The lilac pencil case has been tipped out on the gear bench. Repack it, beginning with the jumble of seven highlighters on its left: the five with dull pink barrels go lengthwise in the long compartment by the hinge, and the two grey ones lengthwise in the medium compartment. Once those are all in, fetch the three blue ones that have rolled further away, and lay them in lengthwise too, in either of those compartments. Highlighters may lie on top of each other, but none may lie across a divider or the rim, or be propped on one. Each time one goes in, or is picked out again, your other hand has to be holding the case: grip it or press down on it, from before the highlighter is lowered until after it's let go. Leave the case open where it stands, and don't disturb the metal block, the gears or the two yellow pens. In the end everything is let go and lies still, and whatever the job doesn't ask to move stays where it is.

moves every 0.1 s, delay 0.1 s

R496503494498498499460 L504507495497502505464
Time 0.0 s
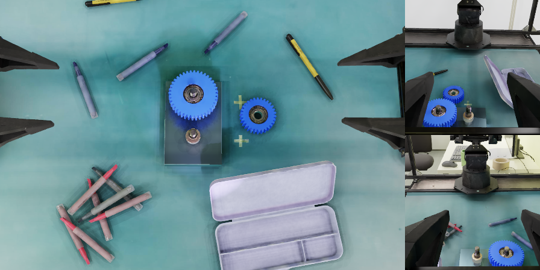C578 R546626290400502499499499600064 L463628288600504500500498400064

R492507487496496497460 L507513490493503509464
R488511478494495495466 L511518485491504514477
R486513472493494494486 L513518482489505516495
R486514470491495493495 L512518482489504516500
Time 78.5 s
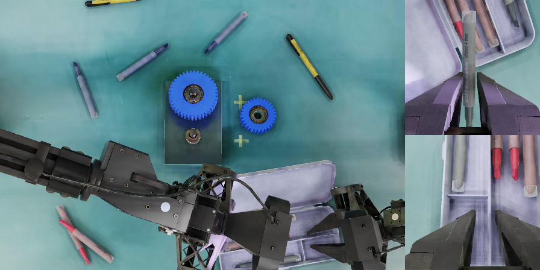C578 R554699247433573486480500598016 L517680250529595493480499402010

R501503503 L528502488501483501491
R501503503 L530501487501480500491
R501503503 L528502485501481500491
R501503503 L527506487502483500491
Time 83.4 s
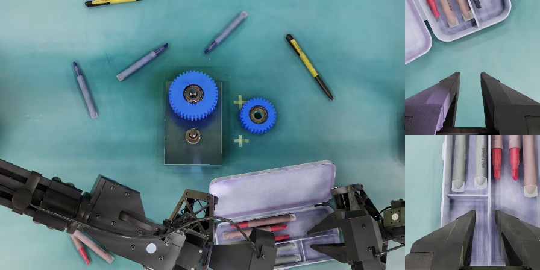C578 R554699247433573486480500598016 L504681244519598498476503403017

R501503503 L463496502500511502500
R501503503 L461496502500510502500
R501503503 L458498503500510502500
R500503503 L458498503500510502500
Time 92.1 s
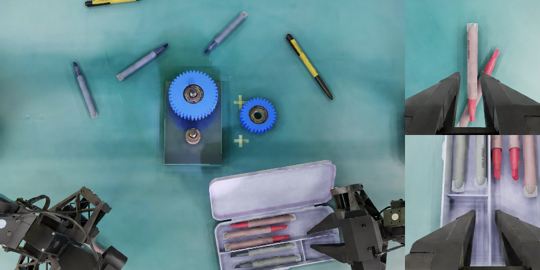C578 R554699247433573486480500598016 L462688243520597485440500420017

R501503503 L503504494497500497500
R501503503 L500502496
R501503503 L499500497
R501503503 L499500498
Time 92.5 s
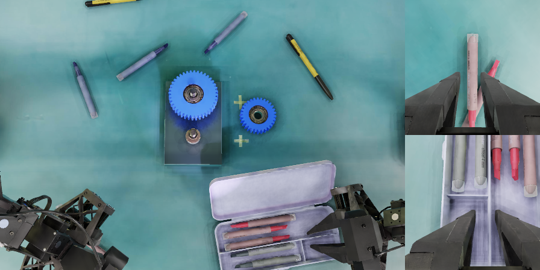C578 R554699247433573486480500598016 L463689242522596483440500420017

R500503503 L500499498
R501503503 L500499498
R501503503 L499499498
R501503503
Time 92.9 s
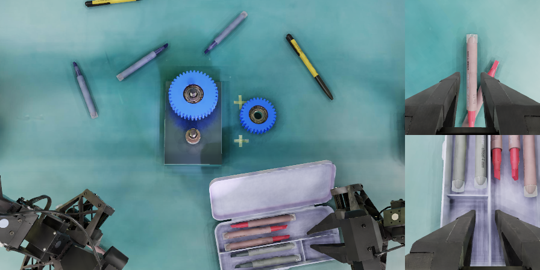C578 R554699247433573486480500598016 L463690242522596482440499420017

R501503503
R501504504
R501503503
R501503503 L495489503503500503500
R501503503 L490480507505500507500
R501503503 L489482509505500506500
R501503503 L491489509504500504500
R501503503 L493495508503500502500
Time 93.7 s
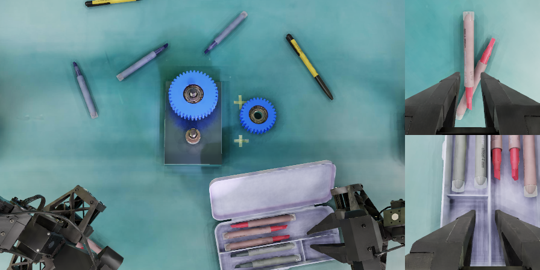C578 R554699247433573486480500598016 L458686245514598488439499421017

R501503503 L493498507502499502500
R501503503 L494499506
R501504504 L495502505502500502500
R501503503 L497505504502499502500
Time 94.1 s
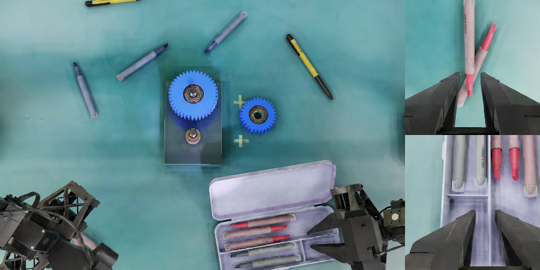C578 R554699247433573486480500598016 L456686247512599490439499421017

R501503503 L497506504502499503500
R501503503 L497509503502499503500
R501503503 L498508503502499502500
R501503503 L498505503
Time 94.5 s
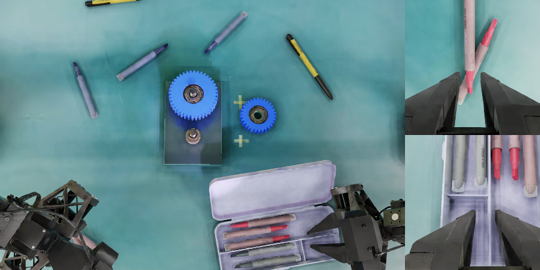C578 R554699247433573486480500598016 L455687247510599491439500421017

R501503503 L499503502
R501503503 L499503501
R501503503 L499503501
R501503503 L500503501
R501503503
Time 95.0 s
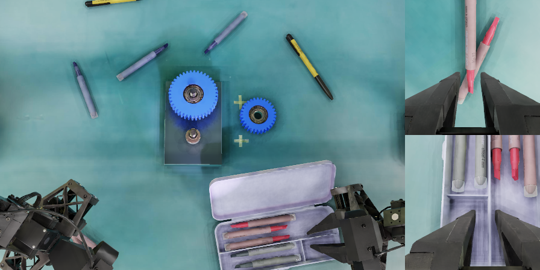C578 R554699247433573486480500598016 L455688248510599492440500420017

R501504503
R501503503
R501504503
R501503503
R501504503 L507494495498500498500
R501504503 L513489490496500496500
R501503503 L517492488496500495500
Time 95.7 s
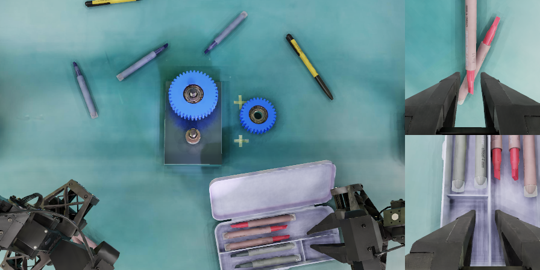C578 R554699247433573486480500598016 L456687247511599491440500420017

R501503503 L516496488496500496500
R501503503 L514499490497501496500
R501503503 L512499491497501496500
R501503503 L509500493498501497500
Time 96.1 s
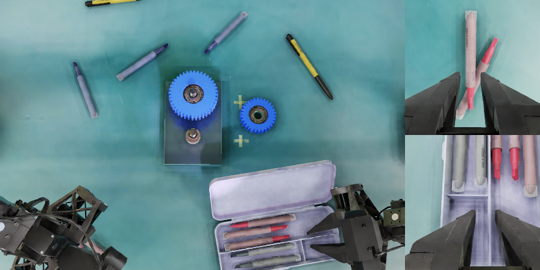C578 R554699247433573486480500598016 L460687244514598489440499420017

R501503503 L508500494498501497500
R501503503 L506503495498501497500
R501503503 L506504496498501497500
R501503503 L504504497
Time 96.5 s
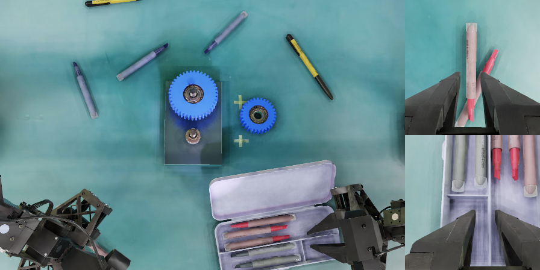C578 R554699247433573486480500598016 L462689243517598487440500420017

R501503503 L502502499
R501503503
R501503503
R501503503
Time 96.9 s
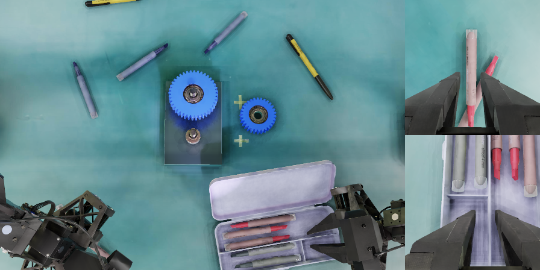C578 R554699247433573486480500598016 L462689242518597486440500420017

R501503503
R500503503
R501503503
R501503503
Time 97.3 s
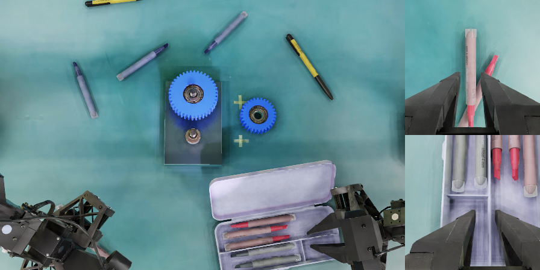C578 R554699247433573486480500598016 L462689242518597486439500420017

R501503503
R501503503 L501507499
R501503503 L501513499
R501503503 L500513500
R501503503 L500511499
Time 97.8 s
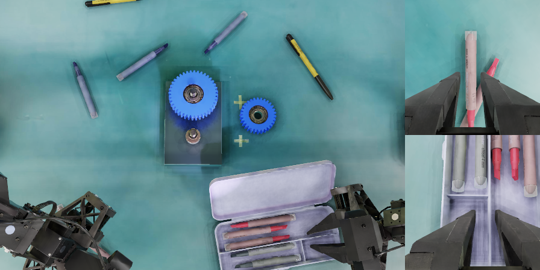C578 R554699247433573486480500598016 L462692242518597486439500421017

R501503503 L500511499
R501503503 L500511500
R501503503 L499511500
R501503503 L499509500
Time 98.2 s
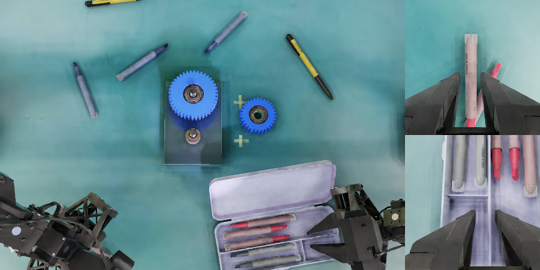C578 R554699247433573486480500598016 L462695242518597486439500420017

R501503503 L500509500
R501503503 L499509500
R501504503 L499508501
R501503503 L499505500
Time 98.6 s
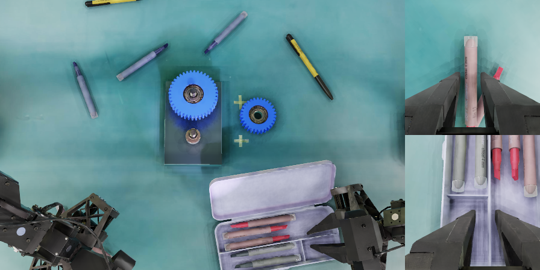C578 R554699247433573486480500598016 L462698242518597486439500420017

R501504503 L499502500
R501503503
R501503503
R501503503
R501503503
R501503503
R501503503
R501503503
R501503503 L500501500500500500483
